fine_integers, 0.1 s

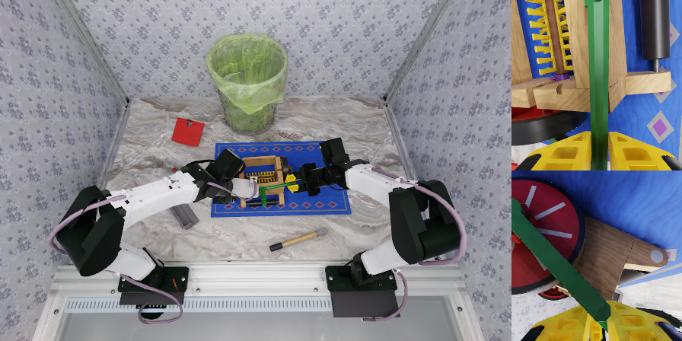R 280 -112 86, 15 73 -67, -90 -18 -40, 10. L 266 75 87, 38 -23 -90, -92 4 -40, 10. Camera -112 -2 853, 50 0 -87, 0 -100 -1
28033,-11160,8595,-19240,13287,4028,986,26591,7532,8694,-19863,21636,-6572,962

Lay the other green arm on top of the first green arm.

28004,-11174,8594,-19245,13285,4029,0,26667,7271,8694,-19908,21813,-6696,0
